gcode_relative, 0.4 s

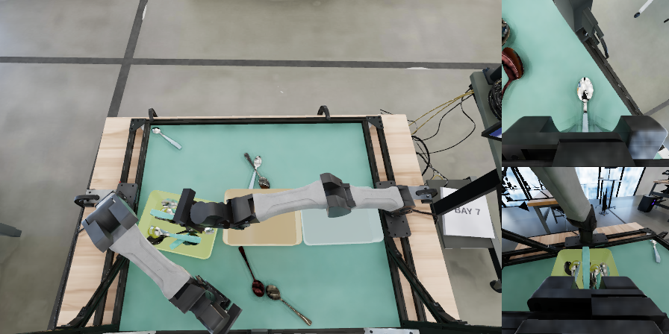R -54 231 99, 19 86 -48, 97 -23 -3, 9. L -275 171 14, -12 -16 -98, -81 59 0, 36. Camera -297 19 1019, 42 0 -91, -1 -100 -1

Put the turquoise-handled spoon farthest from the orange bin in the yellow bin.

T1 G91 G1 X-0.8 Y1.0 Z-6.2 A-0.4 B-0.1 C-0.2 S0.0
T2 G91 G1 X0.0 Y0.0 Z0.0 A0.0 B0.0 C0.0 S36.8
